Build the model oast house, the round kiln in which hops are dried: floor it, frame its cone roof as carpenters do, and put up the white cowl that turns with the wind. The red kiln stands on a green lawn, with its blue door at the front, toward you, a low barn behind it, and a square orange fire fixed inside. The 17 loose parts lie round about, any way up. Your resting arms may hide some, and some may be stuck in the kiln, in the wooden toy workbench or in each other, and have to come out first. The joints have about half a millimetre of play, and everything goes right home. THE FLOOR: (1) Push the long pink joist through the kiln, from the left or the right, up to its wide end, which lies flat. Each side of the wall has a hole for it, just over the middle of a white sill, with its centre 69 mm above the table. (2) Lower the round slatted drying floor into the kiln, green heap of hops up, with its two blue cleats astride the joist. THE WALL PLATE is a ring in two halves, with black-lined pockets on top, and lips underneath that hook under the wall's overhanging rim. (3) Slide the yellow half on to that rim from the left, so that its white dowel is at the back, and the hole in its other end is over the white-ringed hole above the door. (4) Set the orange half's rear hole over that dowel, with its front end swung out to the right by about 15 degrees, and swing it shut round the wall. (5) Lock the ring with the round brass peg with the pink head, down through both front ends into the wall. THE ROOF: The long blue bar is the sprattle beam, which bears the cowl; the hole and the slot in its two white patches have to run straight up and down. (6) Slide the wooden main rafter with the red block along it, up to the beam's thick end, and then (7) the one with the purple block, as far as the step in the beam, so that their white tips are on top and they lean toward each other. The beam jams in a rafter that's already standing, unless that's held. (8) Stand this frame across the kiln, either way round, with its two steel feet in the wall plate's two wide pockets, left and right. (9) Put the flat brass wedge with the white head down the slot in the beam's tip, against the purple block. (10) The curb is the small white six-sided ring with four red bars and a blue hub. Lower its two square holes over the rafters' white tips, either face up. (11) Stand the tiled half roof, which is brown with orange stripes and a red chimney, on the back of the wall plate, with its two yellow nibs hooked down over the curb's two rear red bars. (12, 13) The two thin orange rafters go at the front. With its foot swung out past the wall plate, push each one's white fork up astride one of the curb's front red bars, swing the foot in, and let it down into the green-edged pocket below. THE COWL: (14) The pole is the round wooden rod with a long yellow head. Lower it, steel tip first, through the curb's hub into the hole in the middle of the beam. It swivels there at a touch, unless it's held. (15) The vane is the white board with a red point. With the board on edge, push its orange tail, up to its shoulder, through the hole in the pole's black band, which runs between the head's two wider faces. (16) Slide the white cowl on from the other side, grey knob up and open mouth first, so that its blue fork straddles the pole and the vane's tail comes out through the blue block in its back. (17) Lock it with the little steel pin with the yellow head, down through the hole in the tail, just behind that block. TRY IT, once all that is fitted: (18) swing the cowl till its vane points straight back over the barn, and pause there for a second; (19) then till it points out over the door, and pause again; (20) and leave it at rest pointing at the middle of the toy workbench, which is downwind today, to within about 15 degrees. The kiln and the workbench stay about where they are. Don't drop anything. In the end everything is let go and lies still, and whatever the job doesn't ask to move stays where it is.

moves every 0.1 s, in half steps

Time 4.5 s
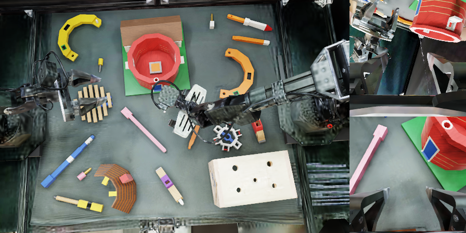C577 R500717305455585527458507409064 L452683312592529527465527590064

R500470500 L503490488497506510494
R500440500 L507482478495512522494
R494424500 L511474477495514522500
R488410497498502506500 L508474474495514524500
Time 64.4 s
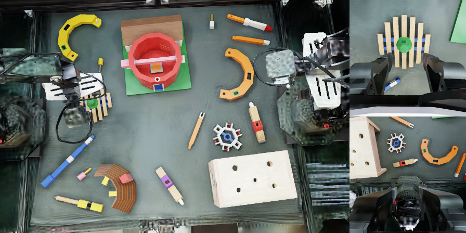C577 R570653301494600498504498400038 L435704313502600502598497521046

R502540496498498472500 L488528495
R502540496498498470500 L488526495
R502542496498500470500 L488520495
R502542496498500470500 L488514495
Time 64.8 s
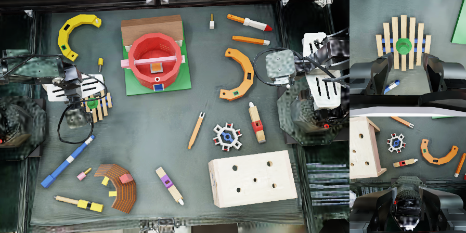C577 R570653301494600498504498400038 L435706313503600502598497521046

R502542496498500472500 L488512495
R502542496498498472500 L486512495
R502540496498498472500 L486512495
R502540496498500470500 L490508497
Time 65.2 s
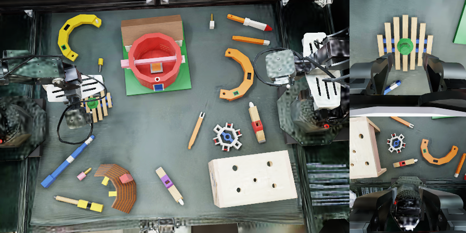C577 R570653301494600498504498400038 L435707313502600501598498521046

R502542496498500470500 L492508498
R502542496498500470500 L492508498
R502542496498498472500 L492508498
R502542496498498472500 L492506498
R502542496498500470500 L492506498
R502542496498500470500 L494504498
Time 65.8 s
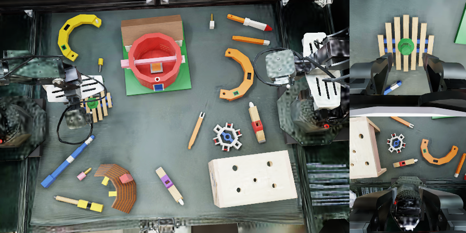C577 R570653301494600498504498400038 L434707313501600501598499521046

R502542496498500470500 L496504498
R504542496498498470500 L496504498
R504542496498498470500 L496504498
R504542496498500470500 L496504498
R502540496498500472500 L496504498
R502542496498500470500
R502540496498500472500
R500500500500500500500 L500500500
hold
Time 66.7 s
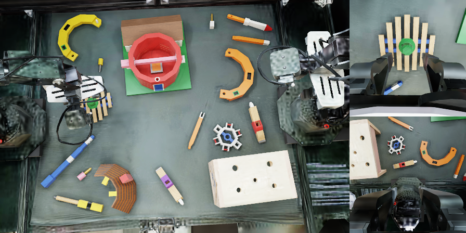C577 R570652301491600498504499400038 L434707313501600501598499520046

R498510498498500492500
R494530498499500478500
R492534496497500476500
R492536498498500474500
R492536496498500474500
R494546496500498472500
R496568496502498466500
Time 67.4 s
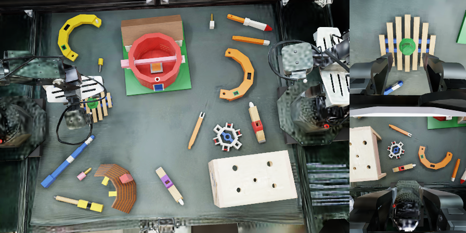C577 R570649301483599499504500400038 L434708313500600501598500520046

R496578494502498462500
R500570494500498462500
R500556496500500466500
R500548496500500470500
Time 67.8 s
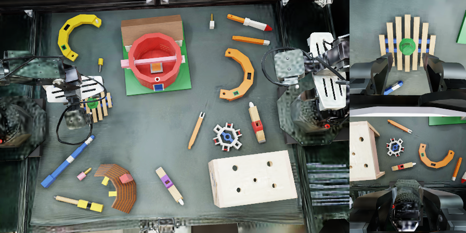C577 R570653301486599500505501400038 L434708313500600501598500520046

R500546496500500470500
R500544496500500470500
R500544496498500470500
R500544496498500470500
R500544496498500470500
R502544496500500470500
R502544496500500470500
R500544496498500470500
R500544496498500470500
R500544496498500470500
R502544496500500470500
R500500500500500500500
hold
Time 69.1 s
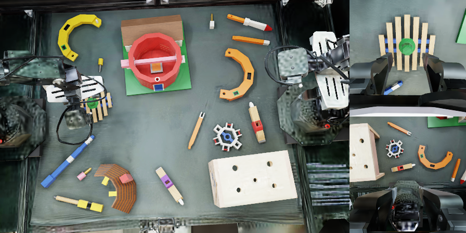C577 R571651301481598501504502400038 L434707313500600501598499520046

R498510500500500492500
R492530498499500478500
R492536498499500476500
R492538496500500474500
R492538496500500474500
R492538496498500474500
R492538496498500474500
R492538496498500474500
R492538498500500474500
R492538498500500474500
R492538496500500474500 L502514500
